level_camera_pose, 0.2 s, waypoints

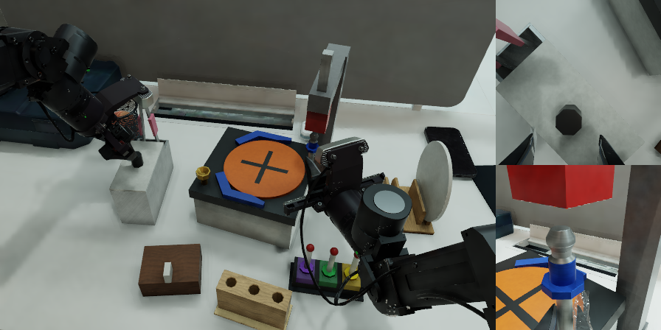R 110 456 475, -36 1 93, 93 0 36, 8. L -218 459 515, 32 91 28, 65 0 -76, 42. Camera 606, 0 70 72, 100 0 0
R528614369464501593593500536008 L445615379532591528565500424042

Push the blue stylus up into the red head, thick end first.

R528613369464499593593500536000 L445615379532591528565500424043
